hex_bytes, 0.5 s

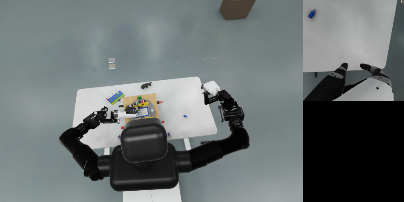R 363 976 628, -25 93 27, -23 -33 92, 26, tips -3 143 198, -3 171 212, -20 118 166, -41 123 160, -62 131 156. L -117 1003 529, 51 14 85, 77 37 -52, 22, tips 13 121 201, 14 164 215, 27 115 170, 49 119 164, 70 124 158. Camera 1151, -1 87 49, 100 1 0

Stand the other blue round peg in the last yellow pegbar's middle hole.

85F79A85B80882B888AB780080080080080080080080080080080080080080080085C7F37D77E07FF7EAB148008008007FF80C801800800800800800800800800800
